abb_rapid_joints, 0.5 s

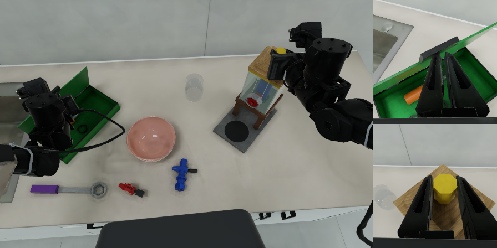R joints 13 97 -70 -18 -13 2, 498 -267 292, 94 0 -33, 0 -100 -1, 22. L joints -12 112 -53 -47 28 -10, 505 317 177, 89 30 -34, 33 -95 1, 4. Camera 98 -2 722, 47 -4 -88, -9 -100 0
T_ROB_R: MoveAbsJ [13.0,97.4,-70.2,-18.2,-13.3,1.7], vmax, fine, tool0;
T_ROB_R: g_MoveTo 21.9;
T_ROB_L: MoveAbsJ [-11.6,112.0,-52.9,-46.8,28.1,-10.0], vmax, fine, tool0;
T_ROB_L: g_MoveTo 4.2;

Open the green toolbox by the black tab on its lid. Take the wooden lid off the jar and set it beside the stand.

T_ROB_R: MoveAbsJ [12.9,97.4,-70.1,-18.3,-13.3,1.7], vmax, fine, tool0;
T_ROB_R: g_MoveTo 0.0;
T_ROB_L: MoveAbsJ [-3.1,116.9,-62.5,-47.1,21.4,-6.7], vmax, fine, tool0;
T_ROB_L: g_MoveTo 3.3;
